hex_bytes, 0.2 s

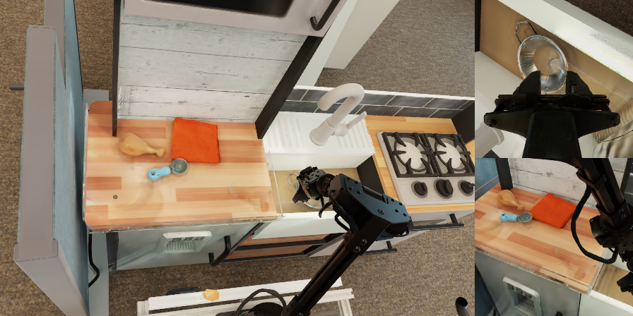R 409 759 358, 37 89 25, -74 45 -50, 29. Camera 876, 25 84 47, 96 -29 0

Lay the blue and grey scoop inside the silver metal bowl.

80A73065B78E84A96F66B
